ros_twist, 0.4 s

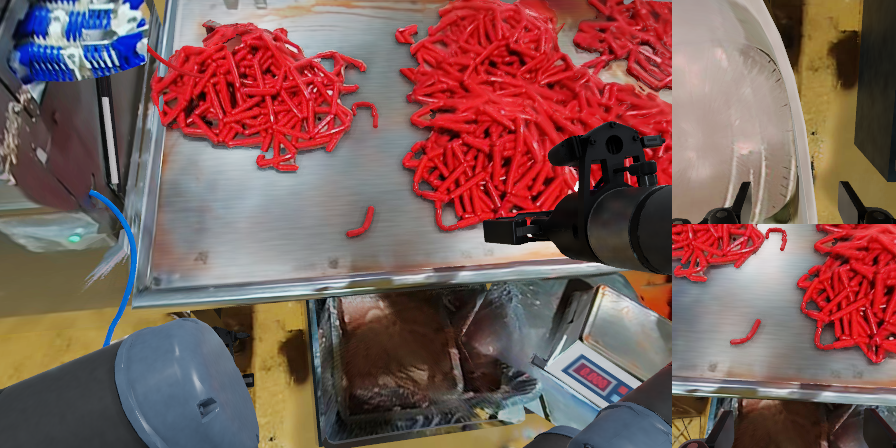R 377 -291 416, 49 -1 -87, 0 -100 0, 88. L 290 193 -104, 1 8 -100, -4 -100 -8, 62. Camera 176 31 879, 44 -15 -88, -17 -98 8

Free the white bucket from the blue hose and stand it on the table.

right_twist: {linear: {x: 0.000, y: 0.000, z: 0.000}, angular: {x: 0.00, y: 0.00, z: 0.00}}
right_gripper: {position: 0.088}
left_twist: {linear: {x: 0.000, y: 0.001, z: 0.001}, angular: {x: 0.00, y: 0.00, z: 0.00}}
left_gripper: {position: 0.021}
